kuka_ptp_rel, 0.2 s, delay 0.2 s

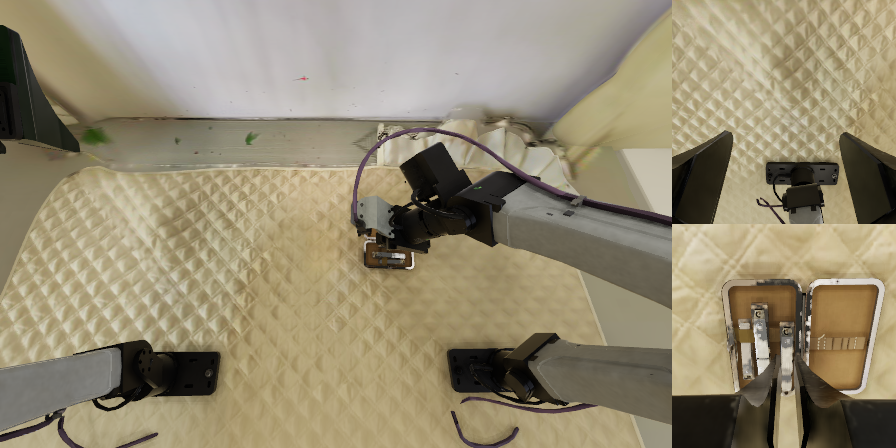R joints 31 89 49 -31 -21 -52, 235 -126 36, 6 46 -88, 100 -6 4, 10. L joints 12 85 109 -86 6 10, 276 359 308, 48 0 -88, 1 -100 0, 87. Camera 60 0 563, 39 -1 -92, -1 -100 1

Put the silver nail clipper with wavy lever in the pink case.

R: PTP_REL {A1 -0.03, A2 0.02, A3 0.03, A4 -0.03, A5 -0.12, A6 0.26}
R: GRIP(0.0)
